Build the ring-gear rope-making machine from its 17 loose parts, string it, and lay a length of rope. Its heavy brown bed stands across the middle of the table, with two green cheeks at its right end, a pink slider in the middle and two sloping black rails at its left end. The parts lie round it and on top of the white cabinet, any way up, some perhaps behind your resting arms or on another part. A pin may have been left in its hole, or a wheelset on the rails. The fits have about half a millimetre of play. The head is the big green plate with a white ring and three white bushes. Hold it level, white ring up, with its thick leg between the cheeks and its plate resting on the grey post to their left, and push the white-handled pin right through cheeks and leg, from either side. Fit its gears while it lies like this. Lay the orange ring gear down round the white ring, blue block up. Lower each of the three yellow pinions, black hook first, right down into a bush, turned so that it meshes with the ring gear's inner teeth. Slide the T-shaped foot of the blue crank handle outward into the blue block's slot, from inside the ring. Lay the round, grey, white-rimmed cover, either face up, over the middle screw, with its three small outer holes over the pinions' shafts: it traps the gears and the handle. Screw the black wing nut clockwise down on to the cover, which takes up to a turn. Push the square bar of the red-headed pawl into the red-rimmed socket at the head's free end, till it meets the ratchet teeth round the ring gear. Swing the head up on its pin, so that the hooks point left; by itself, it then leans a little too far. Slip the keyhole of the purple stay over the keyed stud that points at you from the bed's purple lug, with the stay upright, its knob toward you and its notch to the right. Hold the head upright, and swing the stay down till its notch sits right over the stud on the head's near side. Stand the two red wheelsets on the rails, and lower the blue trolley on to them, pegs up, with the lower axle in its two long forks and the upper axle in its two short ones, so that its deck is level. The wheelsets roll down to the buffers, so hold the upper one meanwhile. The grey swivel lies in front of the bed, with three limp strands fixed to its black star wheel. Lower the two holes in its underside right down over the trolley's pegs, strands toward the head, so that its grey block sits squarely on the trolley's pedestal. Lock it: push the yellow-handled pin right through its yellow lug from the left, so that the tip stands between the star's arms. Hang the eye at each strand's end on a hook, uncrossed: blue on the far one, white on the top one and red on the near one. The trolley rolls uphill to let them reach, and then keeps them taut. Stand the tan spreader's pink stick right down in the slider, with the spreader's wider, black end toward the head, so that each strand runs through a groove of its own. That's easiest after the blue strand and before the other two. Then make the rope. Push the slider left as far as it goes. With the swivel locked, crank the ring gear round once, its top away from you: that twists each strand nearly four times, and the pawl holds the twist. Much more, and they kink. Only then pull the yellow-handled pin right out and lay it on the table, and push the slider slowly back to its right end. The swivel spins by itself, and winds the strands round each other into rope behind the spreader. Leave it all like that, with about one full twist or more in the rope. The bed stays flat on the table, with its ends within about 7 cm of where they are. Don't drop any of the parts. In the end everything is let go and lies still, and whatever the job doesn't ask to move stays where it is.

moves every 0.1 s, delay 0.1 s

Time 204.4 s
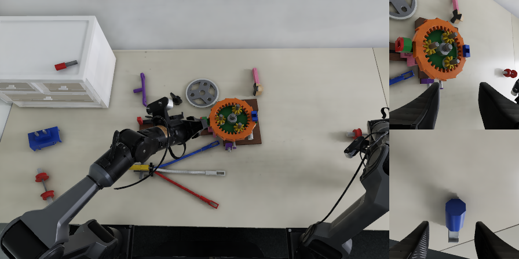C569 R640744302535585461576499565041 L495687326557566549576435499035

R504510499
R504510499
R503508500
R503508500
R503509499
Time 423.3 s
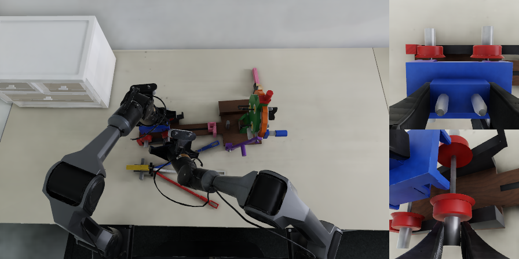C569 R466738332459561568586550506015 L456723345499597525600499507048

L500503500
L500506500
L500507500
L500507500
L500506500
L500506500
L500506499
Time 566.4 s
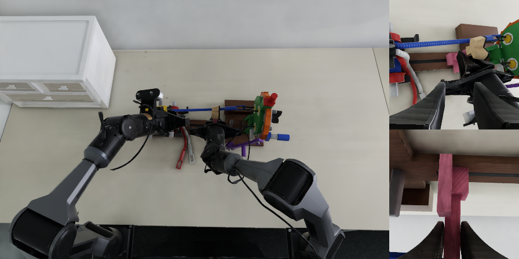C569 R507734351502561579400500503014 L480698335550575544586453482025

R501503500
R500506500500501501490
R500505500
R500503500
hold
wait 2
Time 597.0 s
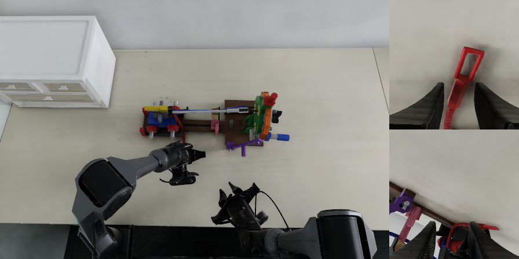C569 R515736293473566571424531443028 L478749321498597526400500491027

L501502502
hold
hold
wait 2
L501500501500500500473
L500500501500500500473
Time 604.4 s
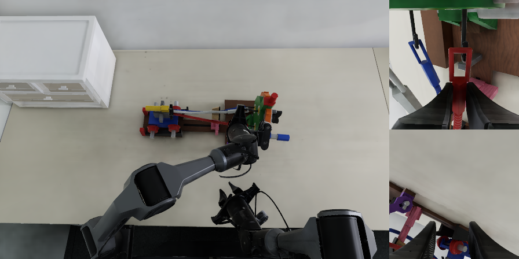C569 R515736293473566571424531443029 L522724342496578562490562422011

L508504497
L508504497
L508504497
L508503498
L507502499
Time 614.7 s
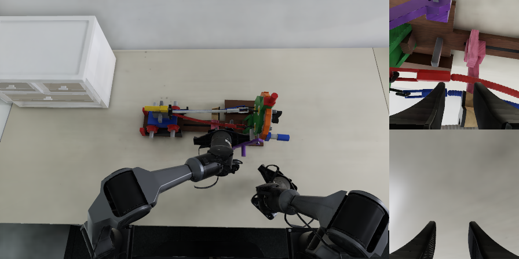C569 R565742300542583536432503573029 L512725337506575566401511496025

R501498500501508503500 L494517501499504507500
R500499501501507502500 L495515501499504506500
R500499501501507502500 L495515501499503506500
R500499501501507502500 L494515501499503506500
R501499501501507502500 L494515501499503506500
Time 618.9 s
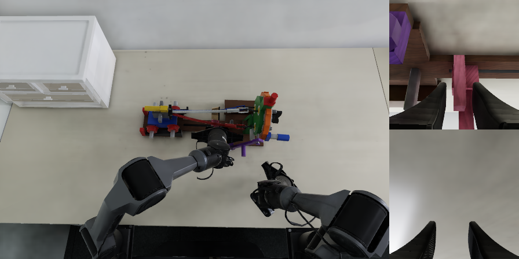C569 R566742299543584532442499581029 L509740345503576564400501504022

L498500499500500500494
L498500499500500500494
L498501499500500501494
L499500499500500501495
L499500499500500501495
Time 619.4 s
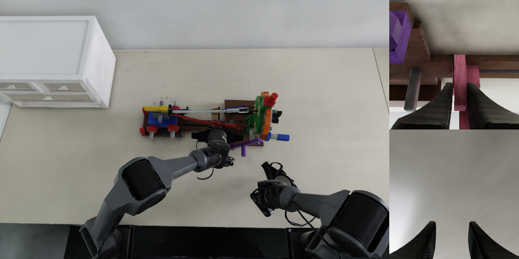C569 R566742299543584532442499581029 L509740345503576564400501504011

L499500500500500500495
L498500500500500500495
L499500500500500500495
L499500499500500500507
hold
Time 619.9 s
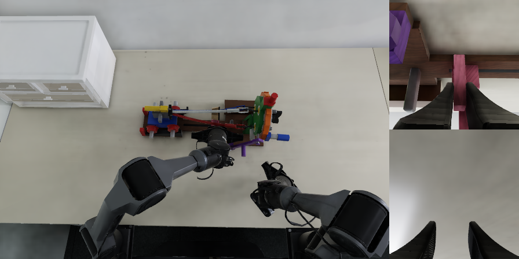C569 R566742299543584532442499581029 L509740345503576564400501504010

hold
hold
hold
hold
R503499498500508503500 L492501500
R506499496501515505500 L483501501
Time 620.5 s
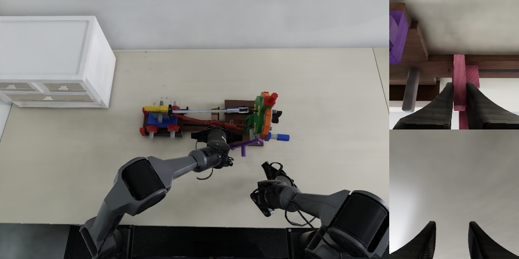C569 R566742299544584531443499582029 L508740345503576565400500504010

R507498495501521506500 L477501501
R507497494502524507500 L476501500
R505496495502524507500 L474501500
R504496495502524507500 L472501501
R503496495502524508500 L472501501
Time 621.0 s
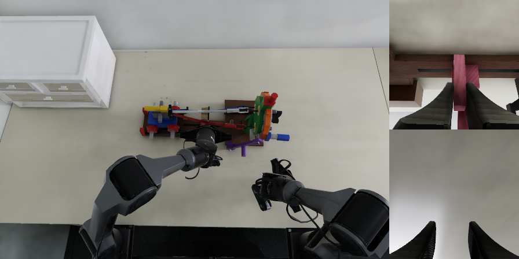C569 R569742297545587519469496595029 L498740345503576565400500504010

R502496495502523508500 L475501501
R500496496502517506500 L482500500
R499496497502515505500 L486500500
R499496498502514505500 L488500500
R499496499502513505500 L489500500
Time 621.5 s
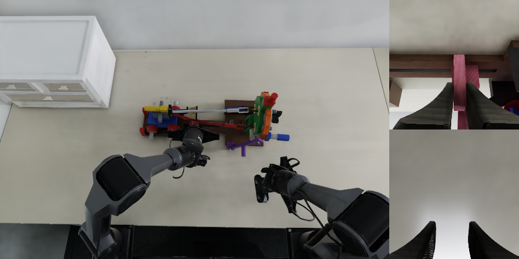C569 R570741295543590508495493600029 L489740346503576565400500504010

R499497499502511504500 L491500500
R498496498502514505500 L492500500
R498495497502519507500 L492500500
R497494497502523508500 L492500500
R496495497502524508500 L493500500
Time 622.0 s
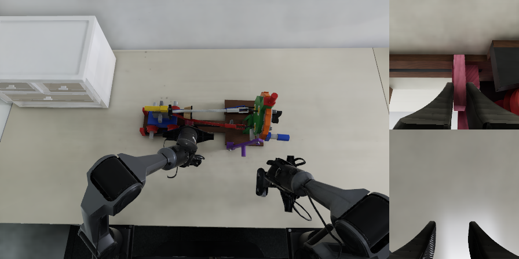C569 R570741293539592500516493598029 L485740346503576565400500504010

R496496499502516506500 L496500500
R497497500502509504500 L498500500
R498497501502503502500 L498500500
R498497502 L498500500
R498497502 L498500500
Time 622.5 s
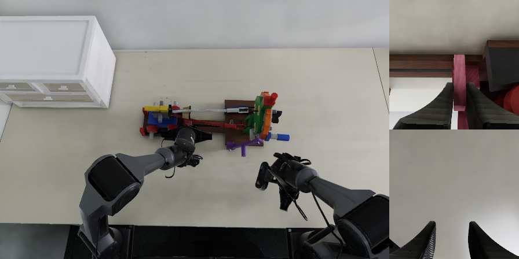C569 R569740292534594494534493594029 L484740346504576565400501504010

R498497502 L498500500
R499498502
hold
hold
hold
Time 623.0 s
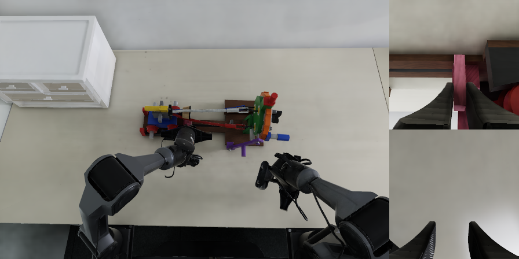C569 R569739293533594496534492594029 L484740346504576564400501505010

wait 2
L498500500500500501514
L498500500500500501508
hold
L504499502
L503499502
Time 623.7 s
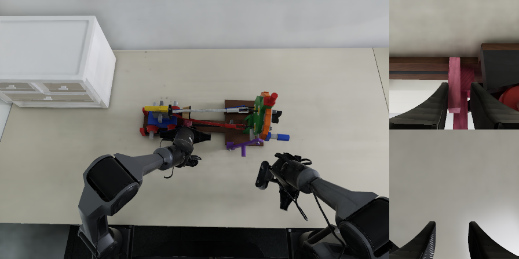C569 R569739293533594496534492594029 L483741345504577564400501504019

L502499502
L502499502
L502499502
L501499502
hold
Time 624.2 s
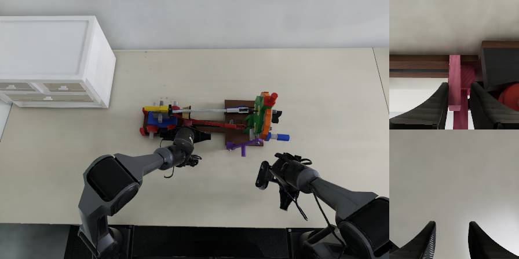C569 R569739293533594496534492594029 L483740346503576564400501504019

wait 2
L502501499
hold
R499500496499508502509 L501494493
R498500491498515504509 L501486487
R497499488498521506500 L500476478
R497498487498523506500 L500469472
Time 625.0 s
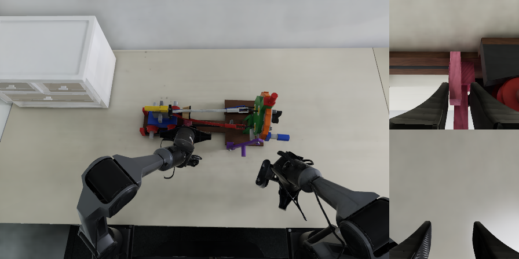C569 R568739292529595492543494590037 L483738344503576565400500503019

R498498490498517504500 L500477477
R497499490497517504500 L496478482498495496500
R496498489497519505500 L491477486496490493500
R495497489497522506500 L487476490495485489500
R493497489497523507500 L486478494494483487500
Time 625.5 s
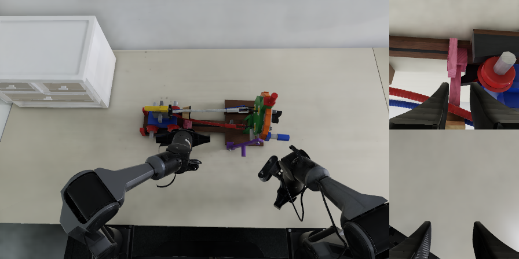C569 R567739288518597484566500575037 L482727337501578563400505496019

R492496490496523507500 L487478498495482486500
R491496490496523507500 L486478500495481486500
R490495491496524508500 L486478500495482486500
R489495493496524508500 L487478501495482486500
R489494494496524508500 L487479501495482486500
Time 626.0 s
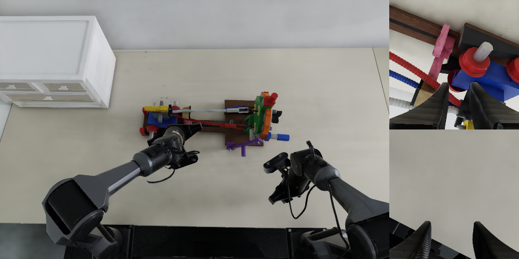C569 R563737286501598478586510550037 L476720336499582557407520469019

R488494495496523508500 L487480502496481485500
R488493497496523509500 L486481503496481485500
R487492498496523509500 L486482504496481485500
R487491499496523509500 L485484506496481485500
R486491500496523509500 L485485507496482485500
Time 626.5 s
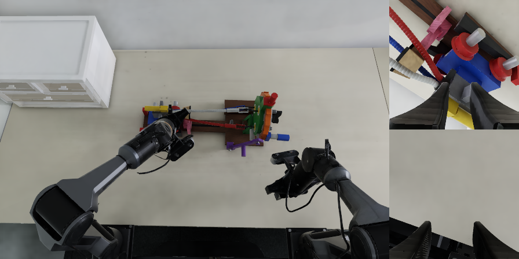C569 R558734286482596479596522519037 L469713338500586550424532444019

R486490502496522510500 L485487508496482486500
R487490503496522510500 L485487509496482485500
R487489505496522511500 L485489511496481485500
R487488506497522511500 L484490512496481485500
R488487508497522511500 L484491513496481486500
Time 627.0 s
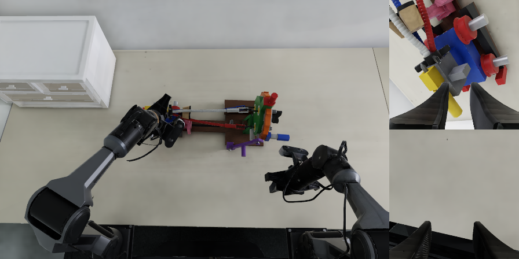C569 R553730290463592485593535488037 L462710341503590544448539424019

R489486508496522511500 L484493513496481486500
R490486509496522512500 L484495513496481486500
R490486511496522512500 L484496513495481485500
R492486514497521513500 L483496513495480485500
R493486515496521513500 L483495514495480485500
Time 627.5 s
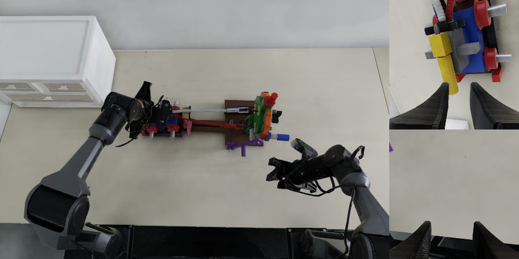C569 R550724296447585498578548459037 L454708346508592539478539411019

R496485517496521513500 L490496510497486490500
R498485518496521513500 L496498505499492494500
R501485521496521513500 L500499502500497498500
R503486523497521512500 L502499502
R506488525496521512500 L502499502
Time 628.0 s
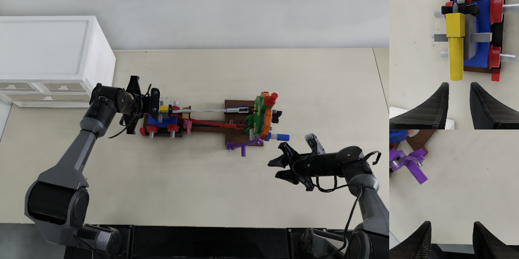C569 R550718305436576515553557437037 L450707348512593536494537407019

R509491526495521513500 L501499502
R514495528493521513500 L501499502
R517498528492521513500 L501499502
R519502526492519511500 L501499502
R517504522492517510500 L501498502
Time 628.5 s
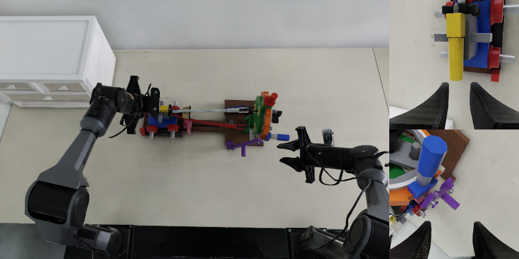C569 R556715316433567531522559422037 L450707349512593536495537407019

R515505519493514509500 L501499501
R510504512495509506500
R509504510496507505500
R508505508497507504500
R508505508497507504500
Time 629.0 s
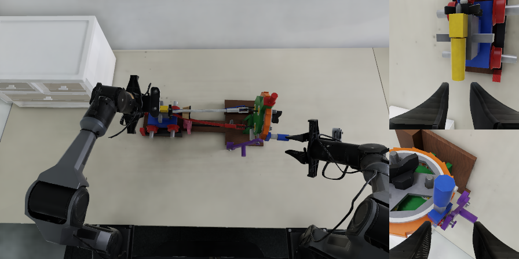C569 R561716322433564538504555416037 L450707349512592537496537407019

R508505508497506504500
R507505507496505504500
R507505507497505503500
R507504506497505503500
R506504506497505503500
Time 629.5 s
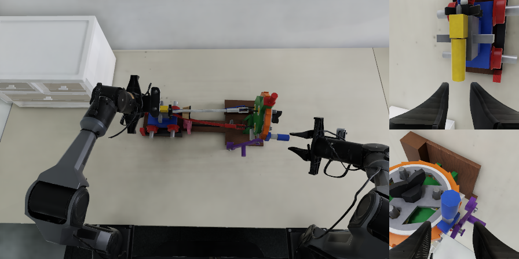C569 R564717325434562542496553415037 L450707349512592537496538407019

R504504504497504503500
R502504502498502502500
R501504501
R500503501
R500503501
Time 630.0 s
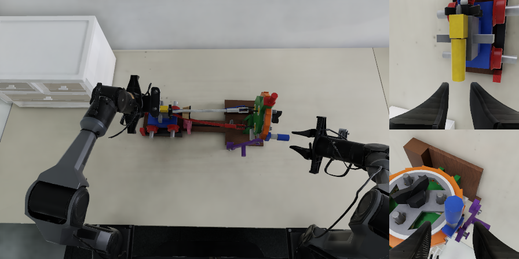C569 R566717326434562543492551415037 L450707349512592537495538407019

R500503501
R500502500
hold
hold
hold
